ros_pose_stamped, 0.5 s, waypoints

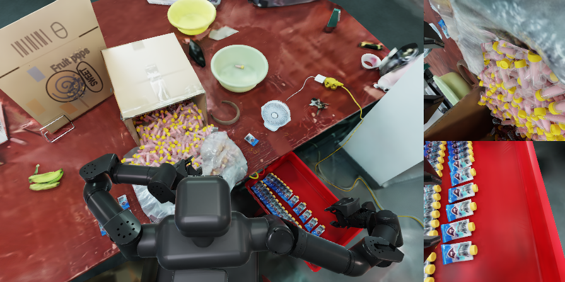R 133 -611 -32, 24 32 -92, -87 -35 -35, 60. L 353 40 190, 80 -25 -55, 57 59 57, 59. Camera -114 -24 1282, 47 -1 -88, -4 -100 -1
right_pose: {position: {x: 0.1332, y: -0.6115, z: -0.0320}, orientation: {x: -0.820, y: 0.534, z: -0.014, w: 0.204}}
right_gripper: {position: 0.0595}
left_pose: {position: {x: 0.3530, y: 0.0395, z: 0.1896}, orientation: {x: 0.441, y: 0.761, z: 0.106, w: 0.463}}
left_gripper: {position: 0.0591}

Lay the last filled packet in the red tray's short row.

finished: true
